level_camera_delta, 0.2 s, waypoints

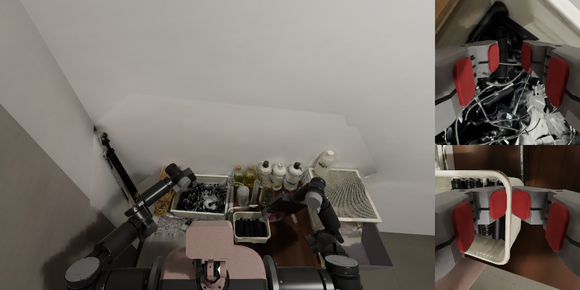R 247 1138 502, -37 93 5, 93 37 -2, 8. L -208 1189 748, 7 94 35, 87 -23 43, 37. Camera 1223, -2 73 69, 100 2 0

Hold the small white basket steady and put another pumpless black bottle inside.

R500500500500500500499 L501501501501500500503
